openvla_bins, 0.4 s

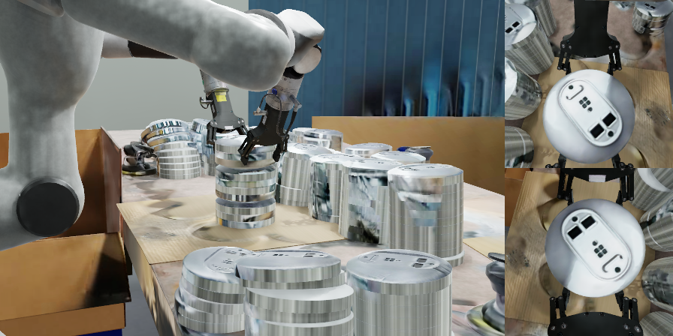R 19 -26 1226, -25 76 60, 87 -10 49, 69. L -50 -52 1348, 24 94 -25, -87 9 -48, 69. Camera 385, 0 -98 -20

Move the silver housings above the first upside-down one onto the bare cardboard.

127 127 130 127 130 128 176 129 127 126 127 129 128 176
